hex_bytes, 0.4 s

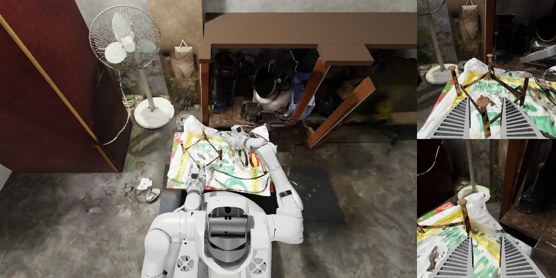R 84 1157 826, -47 59 65, 81 0 59, 49. L -81 1130 594, 3 46 89, 100 0 -3, 56. Camera 1323, -2 82 57, 100 2 0

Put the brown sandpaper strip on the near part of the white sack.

42391C7E85F771899C9887FF8057FF800800800885
